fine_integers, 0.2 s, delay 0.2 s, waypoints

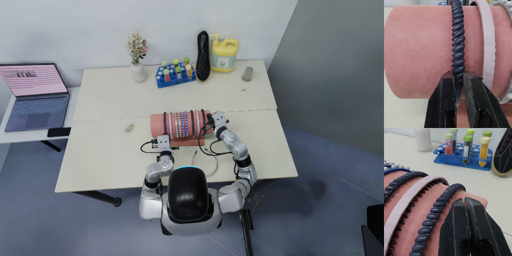R 391 -113 206, 87 43 -24, 44 -90 1, 0. L 325 93 170, 96 1 -27, 1 -100 0, 8. Camera -100 -10 1057, 45 -2 -89, -8 -100 -2
39148,-11311,20592,-22151,-5202,-17437,0,32523,9329,16989,-25043,-201,-18893,803

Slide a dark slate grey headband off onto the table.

38976,-11523,19166,-22551,-5178,-16974,0,32638,9313,17057,-25022,-146,-18899,0
